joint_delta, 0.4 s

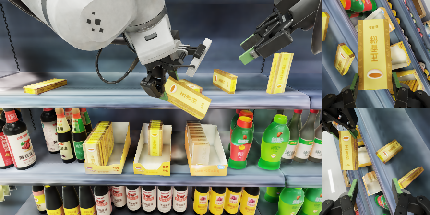R joints -6 -48 13 -147 55 125 -95, 417 -174 469, 47 59 -66, 88 -32 35, 60. L joints -34 -26 -7 -145 15 154 72, 418 11 378, 55 -26 -79, -67 44 -60, 56. Camera -74 27 520, 93 1 -37, 1 -100 0

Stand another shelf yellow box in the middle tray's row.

R433532595516498592683501 L620562396485741561475487
